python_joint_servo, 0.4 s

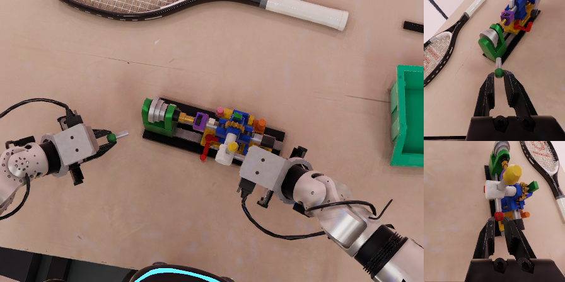R joints -68 -67 67 -21 51 33 19, 297 -44 91, 34 61 -71, 94 -21 27, 14. L joints -24 92 -48 -3 -54 -14 -27, 286 205 85, 58 -60 -55, -80 -55 -24, 14. Camera 81 -19 936, 27 6 -96, 22 -98 0
right.servo_j([-1.188, -1.177, 1.165, -0.359, 0.884, 0.573, 0.324])
right.gripper.move(0.014)
left.servo_j([-0.417, 1.613, -0.836, -0.048, -0.949, -0.241, -0.479])
left.gripper.move(0.014)

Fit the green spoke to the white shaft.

right.gripper.move(0.000)
left.servo_j([-0.630, 1.480, -0.824, -0.088, -0.694, -0.157, -0.621])
left.gripper.move(0.000)
